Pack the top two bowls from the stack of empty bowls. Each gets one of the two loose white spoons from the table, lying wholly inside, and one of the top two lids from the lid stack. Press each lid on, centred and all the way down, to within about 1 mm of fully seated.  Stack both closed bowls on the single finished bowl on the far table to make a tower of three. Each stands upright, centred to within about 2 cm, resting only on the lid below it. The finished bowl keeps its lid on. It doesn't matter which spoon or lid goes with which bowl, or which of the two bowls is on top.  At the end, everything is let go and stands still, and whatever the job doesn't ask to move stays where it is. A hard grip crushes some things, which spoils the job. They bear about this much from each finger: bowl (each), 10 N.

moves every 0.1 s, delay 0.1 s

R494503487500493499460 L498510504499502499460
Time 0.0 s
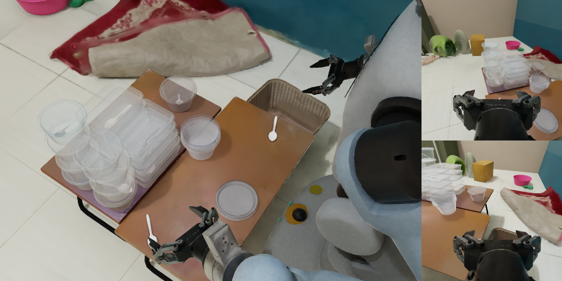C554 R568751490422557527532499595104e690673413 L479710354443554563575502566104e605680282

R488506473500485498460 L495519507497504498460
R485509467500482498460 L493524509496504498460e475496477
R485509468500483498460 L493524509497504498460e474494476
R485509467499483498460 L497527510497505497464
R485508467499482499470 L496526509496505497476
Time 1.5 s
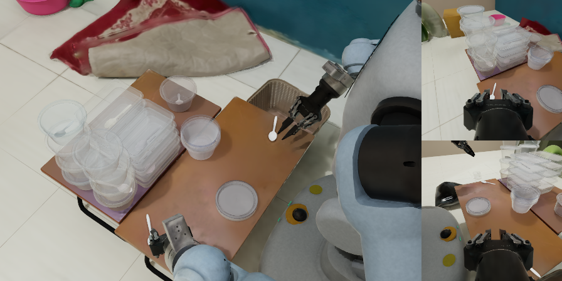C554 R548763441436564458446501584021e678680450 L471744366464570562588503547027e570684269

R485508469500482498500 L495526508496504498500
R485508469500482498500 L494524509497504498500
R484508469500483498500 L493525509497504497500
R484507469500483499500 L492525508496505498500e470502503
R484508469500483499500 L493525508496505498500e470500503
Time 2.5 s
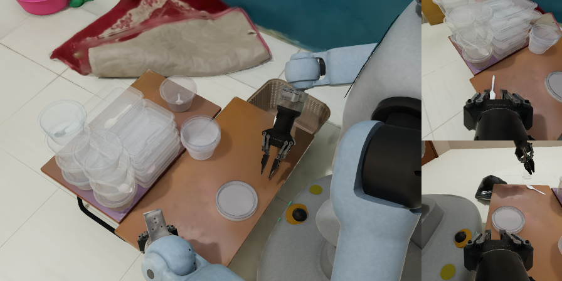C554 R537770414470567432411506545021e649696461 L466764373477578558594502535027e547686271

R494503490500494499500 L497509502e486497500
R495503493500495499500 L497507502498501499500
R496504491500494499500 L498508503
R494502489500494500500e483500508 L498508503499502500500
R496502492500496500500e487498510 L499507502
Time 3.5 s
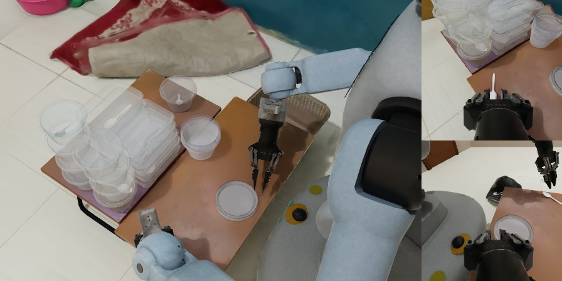C554 R532772403485567427404508527021e632700463 L464772376482581556595501530027e538686273

R497501497e491496510 L499503501
R500502501
R501502502 Le496498499
Le496497499
hold
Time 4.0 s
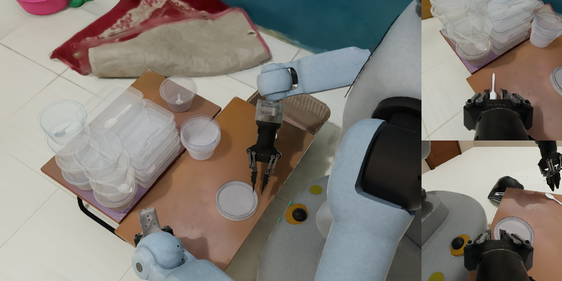C554 R532772401487567427403508525021e630699465 L464773376482581556595501530027e537686274

hold
hold
L496508506500501500500
L493516512500502500500
L494522513500503499500
L495523510
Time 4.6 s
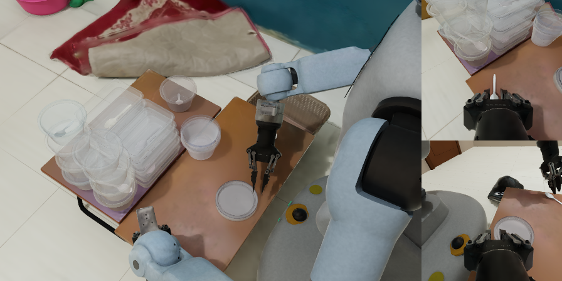C554 R532772401487567427403508525021e630699466 L463776378482581556596501528027e535687276

L496515504
L499510501
L499509499
L501507500499501500495
L501503500499501500495e496497499
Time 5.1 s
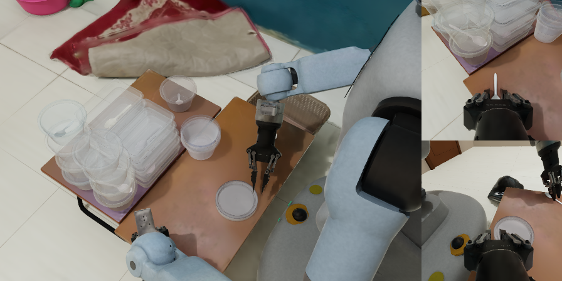C554 R532772402487567427403508525021e630699466 L461783381484581556596500527027e532690281

L500500500500500500492
L499500499500500500492
L500500499500500500492
L500500499500500500492
L500500500500500500494
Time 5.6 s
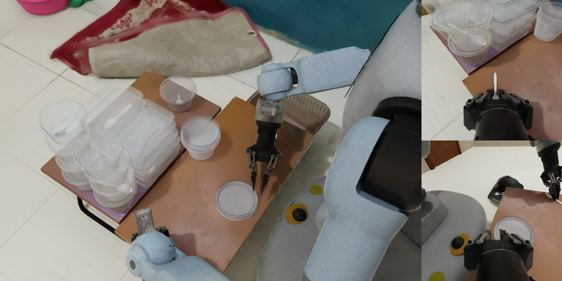C554 R532772402487567427403508525021e630699466 L461784381484581556597500526014e531690281

L501500500500500500495
L501500500500500500495
L500500500500500500495
L500501499500500500495
L500500499500500500495
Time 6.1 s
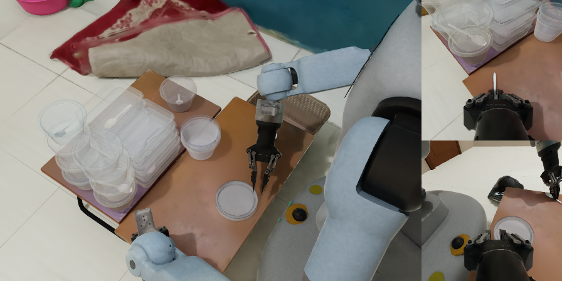C554 R532772402487567427403508525021e630699466 L461784381484581556597501526008e531689280

L500500499500500500495
L500496500500500500506
L500491500
L499482500
L499475500
L499482501
L499492502
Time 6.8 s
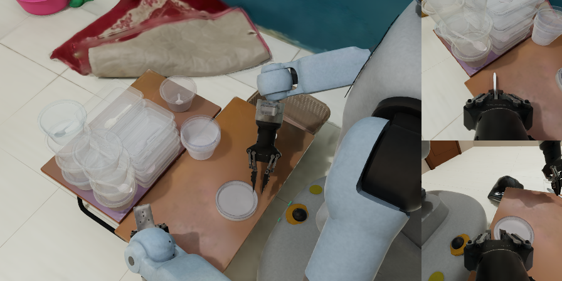C554 R532772402487567427403508525021e630699466 L461777380484581556597500526008e531687278

hold
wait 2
L506489510497507501500
L513479519494514503500
L514472528494517504500
L517476528495517504500
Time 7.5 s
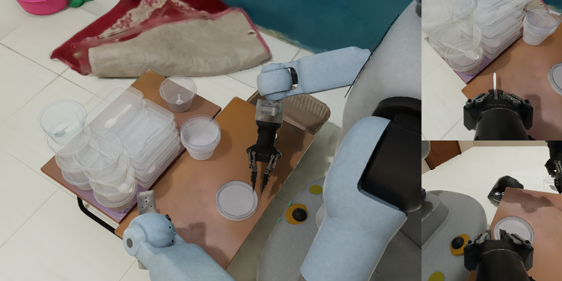C554 R532772402487567427403508525021e630699466 L465772384490584553599503514008e526685279

L517478527495517504500
L517479526494517503500
L516479527494516503500
L515479527495516504500
L517480527495516504500
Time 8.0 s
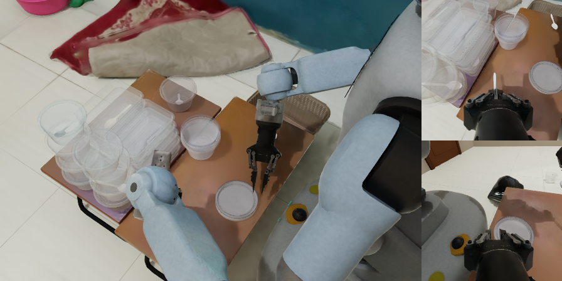C554 R532772402487567427403508525021e630699466 L474762396500590545598508484008e513682285

L517481528494516503500
L517481529494516503500
L517481530495515503500e496521539
L517480531496514503500
L514482529495515504500
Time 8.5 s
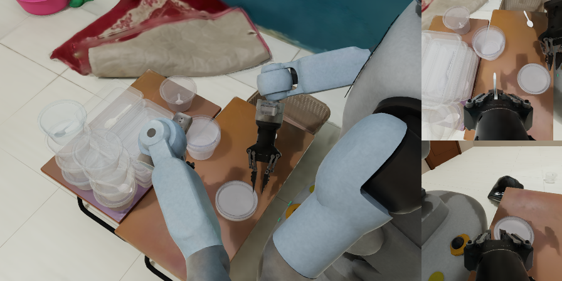C554 R532772402487567427403508525021e630699466 L482755406506594534591509459008e508687299

L516484531495515503500
L514485530495515503500
L513487530494516503500e471482541
L511488531494516504500e471478543
L508490531494515504500
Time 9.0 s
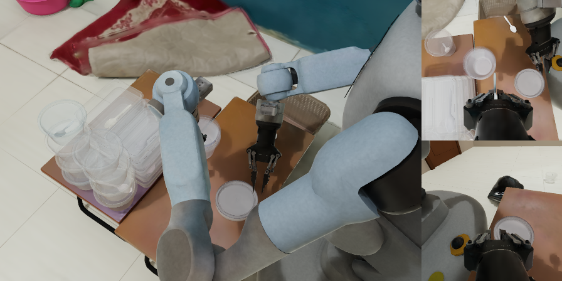C554 R532772402487567427403508525021e630699466 L491746422510597522574508433008e495682319

L508492532494515504500
L502496520496509502500e485481529
L499499518497507502500e485478526
L494502517496508503500
L499501522496509503500
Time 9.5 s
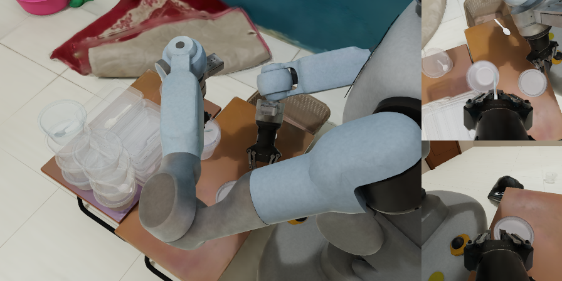C554 R532772402487567427403508525021e630699466 L494744434509599512559505419008e486673337

L498501512497505502500
L496503508498504501500e490480514
L494506507498504501500e489477513
L490505507498504503500
L494504507498504502500
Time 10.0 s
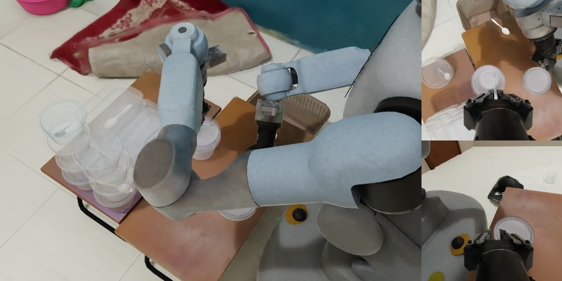C554 R532772402487567427403508525021e630699466 L493745439509599508551502414008e484667347

L496503506499503501500e495486511
L496503505499503501500e493482510
L493503503498503502500
L496503504499502501500
L497503504499502501500
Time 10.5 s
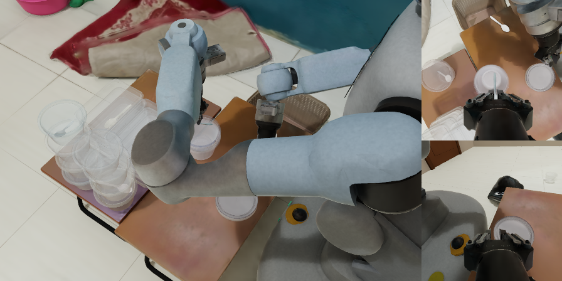C554 R532772402487567427403508525021e630699466 L491747442507600505545501411008e482661353

L497502503e496488506
L498500502e496488504
L495499500
hold
hold
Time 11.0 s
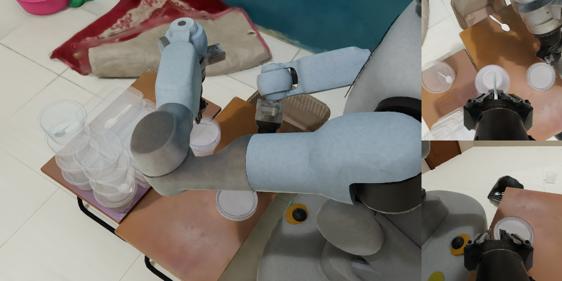C554 R532772402487567427403508525021e630699466 L491748443507600504544500410008e482659355

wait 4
L500513501
L501527503
L503536501
L503536500
L502533500e506508508
L502531500e506507508
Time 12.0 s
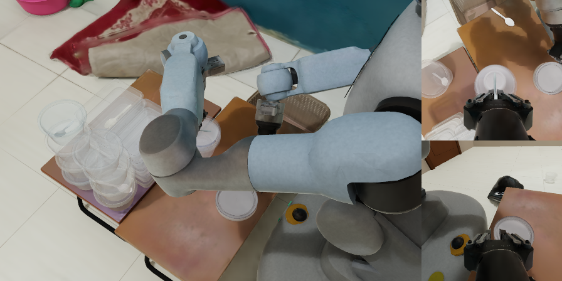C554 R532772402487567427403508525021e630699466 L491759445506600504544501410008e484664357

L500522499
L501515499
L501508499
L502504499
L501502499500500500514
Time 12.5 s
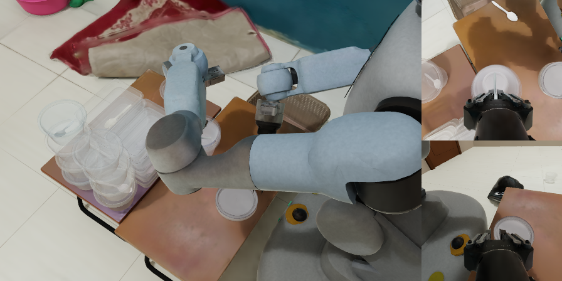C554 R532772402487567427403508525021e630699466 L491768446506600504544501410008e487666360

L502501499500500500511
L501501499500500499508
hold
hold
hold
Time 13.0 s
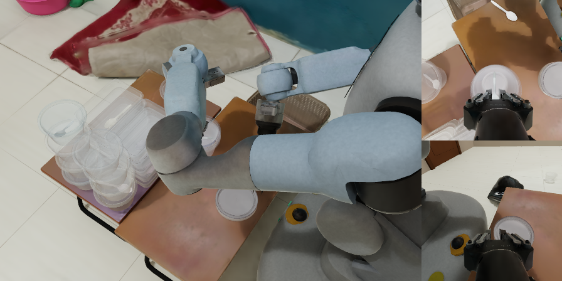C554 R532772402487567427403508525021e630699466 L491769445507600504544501410019e487666360

hold
L501491500
L500483500
L498466502
L497454503
L498468504
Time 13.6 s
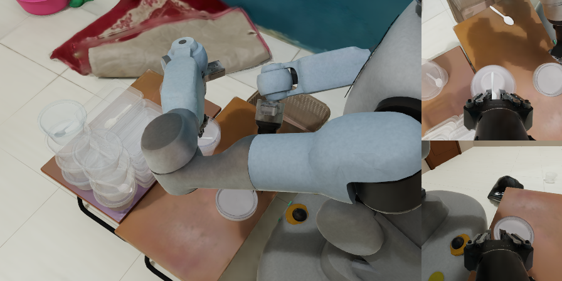C554 R532772402487567427403508525021e630699466 L492760444508600503545499410019e485663358

L499488504e495489501
Le498494501
L497499500
L498499500
hold
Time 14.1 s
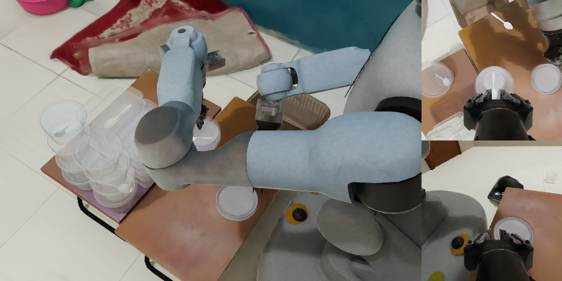C554 R532772402487567427403508525021e630699465 L491755445507600504544500410019e482659356

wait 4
R499506495 L503495488503494499500
R499513491 L507489476506488497500
R499517488 L507489468508487495500
R501519490 L507490469508488494500
R501516495 L502493468507487494500
R501512497 L498495469508487495500
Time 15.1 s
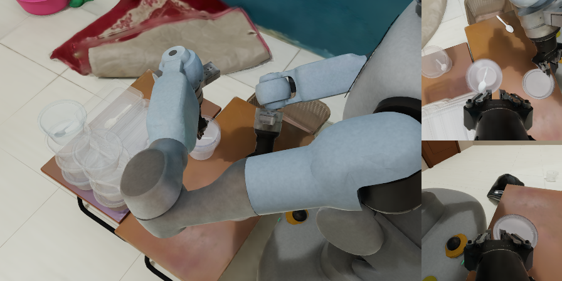C554 R531778399487567427403508525021e628701463 L492751434510598515560506420019e480661337

R500506498500499500495 L494497469508487495500
R500502498500499501495 L492498468507487495500
R501502499500500500492 L489498470507487495500
R502502499500500500492 L487499470507487495500
R502502499500500500493e499498504 L485500471507487496500
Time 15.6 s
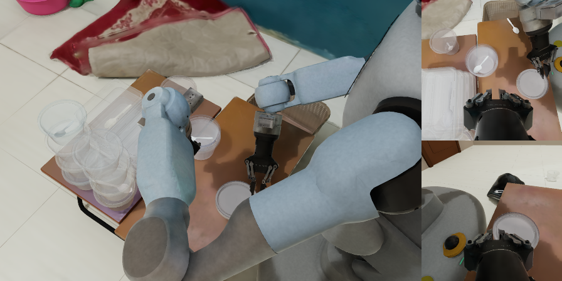C554 R531781398487567427403508524014e627701462 L487749417512594532580510440019e485663307

R502501499500500500495e499498504 L484501471506487496500
R501501500501499500495 L483502472506488495500
R501501501500500500495 L480502472507488496500
R500501500500500499495 L477503472506487496500
R500501500500500499495 L477504473506487496500
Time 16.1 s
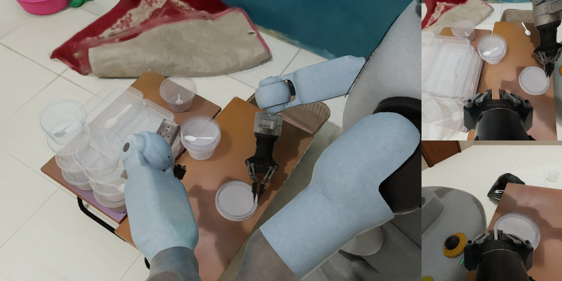C554 R531781398487567427403508524007e627701463 L478750403510588546591510461019e494661288

R500501500500500500506 L475504475506488496500
L474505474505488496500
L472504476505488496500
L472504477505488496500
L482504485503492498500e508501492
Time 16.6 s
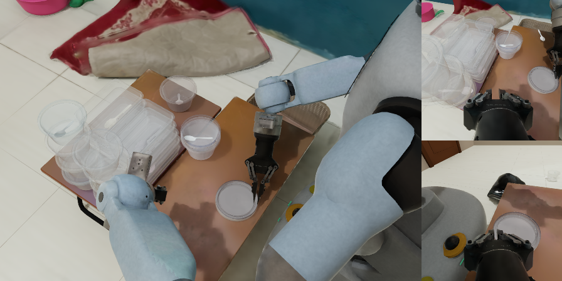C554 R531781398487567427403508524008e627701463 L466751392506582557598506482019e500657277

L483503488503494499500e507503494
L483502491504493498500
L480503487503493498500
L488502492502496499500
R501498500 L489501495501496499500
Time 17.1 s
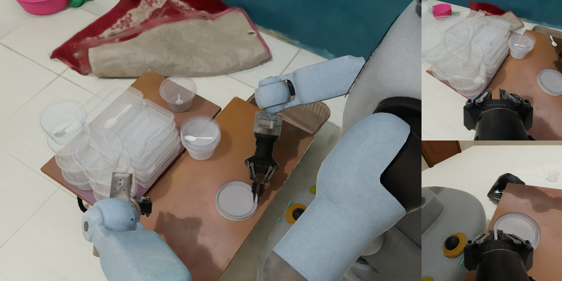C554 R531781398487567427403508524008e627701463 L457752387501579562600504493019e502656275

R501497500 L489500497502496498500
R500496500 L488500497502496499500
R500495499 L491501498501497499500
R499494499 L494501499
R499494499 L494500499502498499500
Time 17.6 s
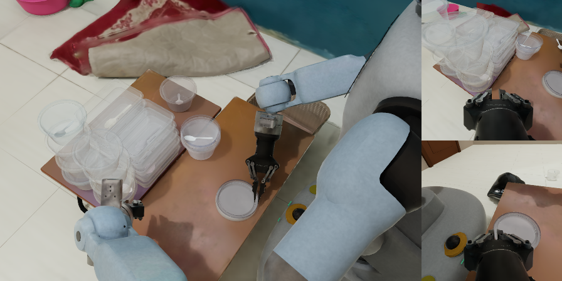C554 R532781398487567427403508525008e627701464 L453752385499577563600502499019e503657274

R499494498 L493499500502498499500
R498493499 L493500498501498499500
R498493498 L494500499501498499500
R498494499 L495499500
R498494499 L498499501
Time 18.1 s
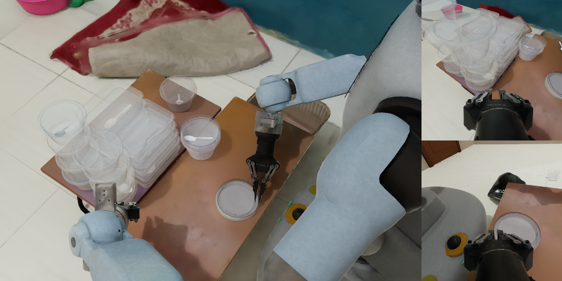C554 R532780398487568427403508524008e628700464 L450752384498576564600501502019e503657275

R498495499 L500499502
R498495498 L500499502
R498495498 L500499502
R498496498
R499498499
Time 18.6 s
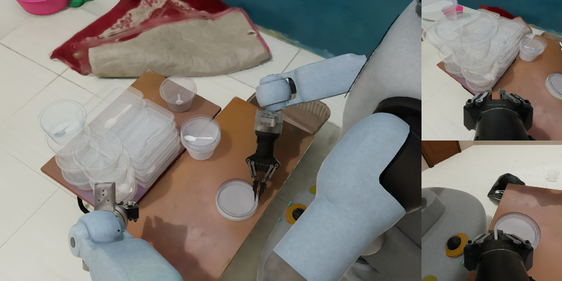C554 R532779398487567427403508524008e628700464 L450752385498576565600501502019e503657275

hold
hold
R494481507500503500500
R488462515500506500500
R482455524501507501500
R481457527501507501500
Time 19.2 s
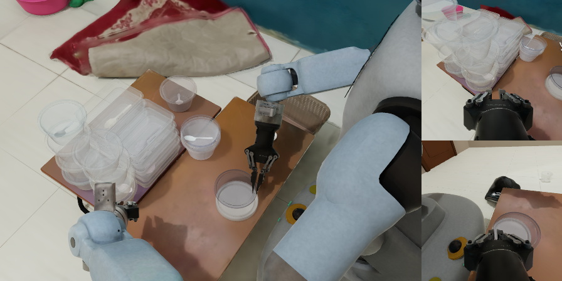C554 R529770402484567428405509530008e630699466 L450752385498576565600501502019e503657275

R481462529501507501500
R482466530501507501500
R484476526500505501500
R486484521500504501500e496491513
R490491517501503500500e497491513
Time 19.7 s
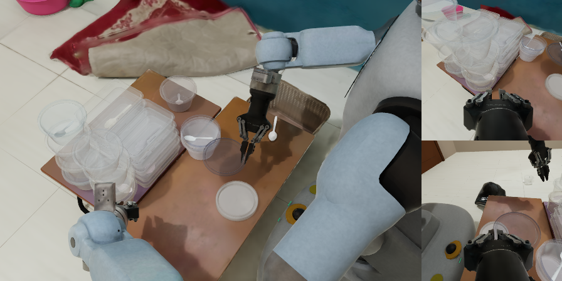C554 R520753414475567430409508540008e630695472 L450752385498576565600500502019e503657275

R495497512
R495499508500502500500
R495500509
R494500511
R494499510501502500500
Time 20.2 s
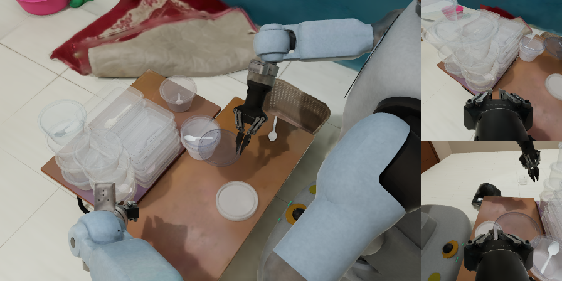C554 R518751419473567431410508543008e629693475 L450752385498576565600500502019e503657275

R494499508e498494508
R495499508e498493509
R496501509501501500500
R496501507
R498501504
